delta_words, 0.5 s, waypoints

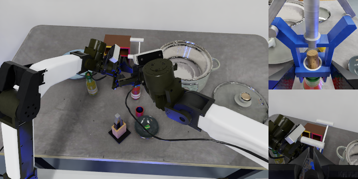R 19 421 403, -32 31 90, 94 0 33, 5. L 9 588 481, 91 40 -7, -8 1 -100, 46. Camera 726, 1 81 58, 100 -1 0

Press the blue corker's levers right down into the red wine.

R left 7 up 12 away 25 tipnear 2 cw 2 close 5 L right 0 tipaway 0 close 46
